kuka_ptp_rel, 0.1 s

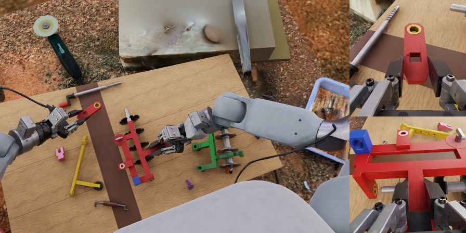R joints -39 46 -35 86 24 6 -42, 335 10 203, 0 87 -50, 100 0 0, 18. L joints 5 -46 78 -54 -59 -22 36, 542 169 172, 30 -75 -58, -94 -34 -5, 28. Camera 101 9 1213, 30 -11 -95, -35 -94 0

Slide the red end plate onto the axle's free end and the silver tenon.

R: GRIP(0.0)
L: PTP_REL {A1 -3.36, A2 1.87, A3 -0.86, A4 -5.36, A5 6.26, A6 4.17, A7 -0.29}
L: GRIP(0.0)
